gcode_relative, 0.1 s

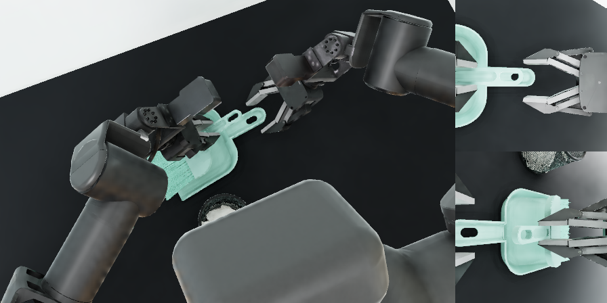R 371 -153 49, -6 71 -70, 100 8 -1, 54. L 369 -45 82, 5 -59 -80, -100 -9 1, 19. Camera 45 48 1128, 25 -10 -96, -38 -93 0

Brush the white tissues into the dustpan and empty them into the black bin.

T1 G91 G1 X0.5 Y-1.8 Z2.9 A0.0 B0.0 C0.0 S55.4
T2 G91 G1 X0.3 Y-2.9 Z-1.5 A0.6 B-0.1 C-0.1 S0.0
